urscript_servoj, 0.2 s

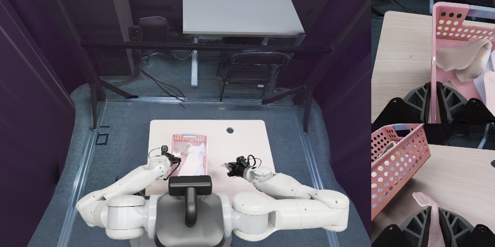R joints -50 -2 -1 -114 74 -2 2, 327 -239 160, 55 50 -67, 50 -84 -21, 9. L joints 74 -47 -37 -119 -90 25 61, 373 79 163, 54 -21 -81, -7 -98 20, 6. Camera -119 32 1367, 51 -3 -86, -1 -100 3
servoj([-0.8665, -0.0306, -0.0217, -1.9961, 1.2961, -0.0425, 0.0329]) # right
rq_move(226) # right
servoj([1.2955, -0.8179, -0.6426, -2.0845, -1.5681, 0.4385, 1.0626]) # left
rq_move(236) # left

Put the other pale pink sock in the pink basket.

servoj([-0.8621, -0.0162, -0.0170, -2.0244, 1.3250, -0.0254, -0.0048]) # right
rq_move(255) # right
servoj([1.2991, -0.8352, -0.6181, -2.0485, -1.5377, 0.4343, 1.0430]) # left
rq_move(255) # left
